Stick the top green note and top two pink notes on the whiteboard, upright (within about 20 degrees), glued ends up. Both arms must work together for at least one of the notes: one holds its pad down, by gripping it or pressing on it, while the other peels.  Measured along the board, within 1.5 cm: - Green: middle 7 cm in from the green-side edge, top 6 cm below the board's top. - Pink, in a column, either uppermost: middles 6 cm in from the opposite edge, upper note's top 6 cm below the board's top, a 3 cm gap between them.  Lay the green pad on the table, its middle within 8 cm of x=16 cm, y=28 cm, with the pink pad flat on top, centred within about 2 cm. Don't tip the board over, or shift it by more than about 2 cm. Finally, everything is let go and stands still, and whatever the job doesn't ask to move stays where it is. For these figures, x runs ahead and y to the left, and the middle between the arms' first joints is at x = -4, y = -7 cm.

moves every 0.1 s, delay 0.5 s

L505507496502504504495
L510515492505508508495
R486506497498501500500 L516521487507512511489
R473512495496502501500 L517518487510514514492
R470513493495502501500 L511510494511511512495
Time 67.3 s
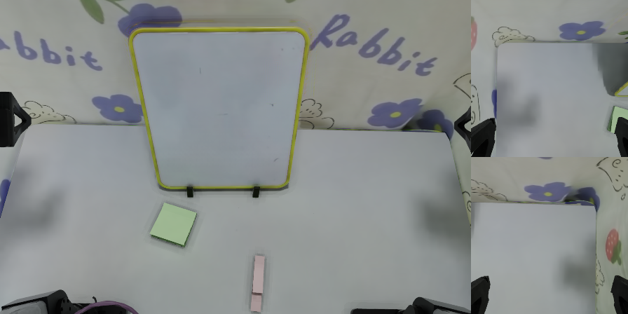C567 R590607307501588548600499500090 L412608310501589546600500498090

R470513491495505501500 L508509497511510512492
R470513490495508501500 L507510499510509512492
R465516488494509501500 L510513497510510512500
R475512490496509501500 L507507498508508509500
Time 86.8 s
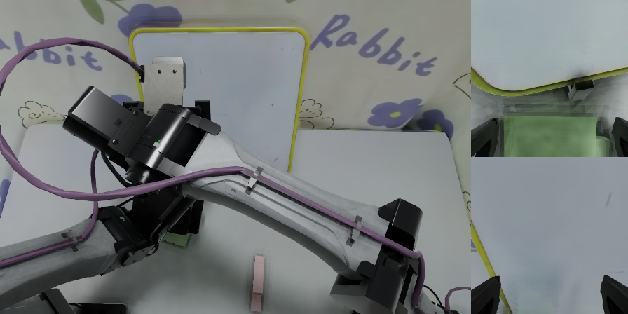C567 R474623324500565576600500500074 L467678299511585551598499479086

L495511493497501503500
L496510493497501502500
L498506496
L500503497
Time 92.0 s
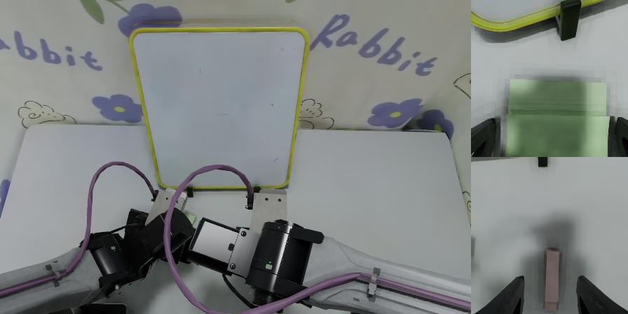C567 R510654272502596527600500492038 L465680286513587548595502470089

R500517470491501500500 L497500488493501502500
R502512479493501499500 L497501483489501503500
R502506488496501499500 L497502480487501504500
R503503492497500498500 L497501476485501504500
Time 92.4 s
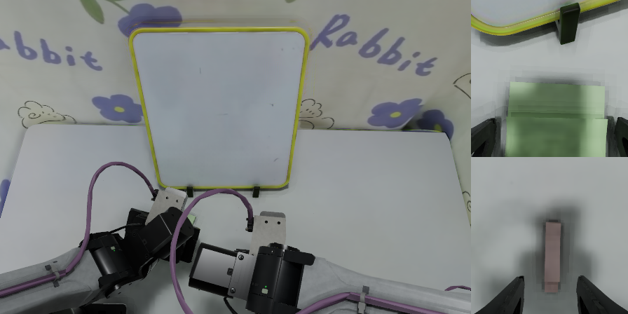C567 R509660261500599517599502490038 L465680286514586549596501470089

R505503494498499497500 L495502475484501504500
R505503494498499497500 L495502479487501503500
R506503494499499497500 L495502480487501503500
R506502495499499497500 L495501481488501503500
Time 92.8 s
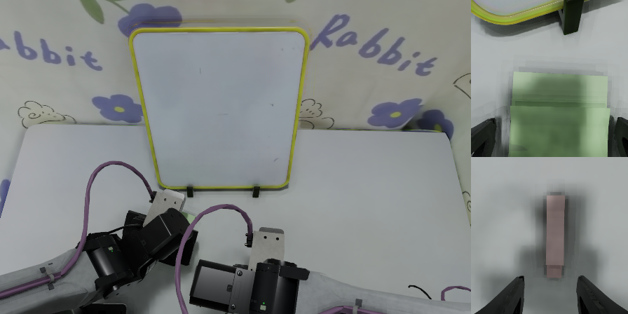C567 R509664255498599511599503489038 L464680284512588545596502471089

R505502496499499497500 L497500482489501502500
R504501498 L498502484490501502500
R503501499 L498504485492501502500
R502499500 L499506488493500501500
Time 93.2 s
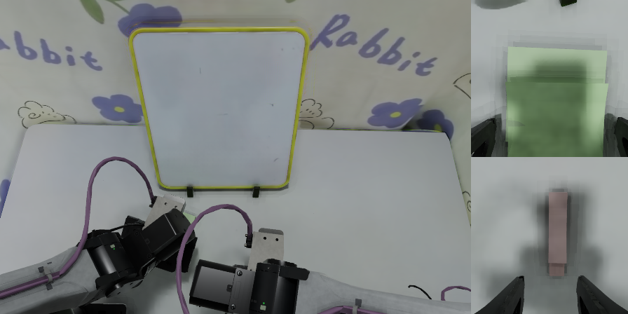C567 R508664255497599510599504488038 L463680280509593536595502470089

L499508490494500501500
L499507492495500501500
L498507492495501501500
L498505492495501501500
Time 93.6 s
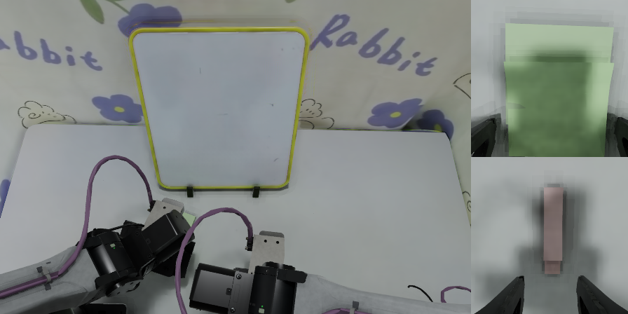C567 R509665254500600509599501489038 L462680276507595529595502470089

L498506492495501501500
L498506492495501501500
L497506492495501501500
L497505493496501502500
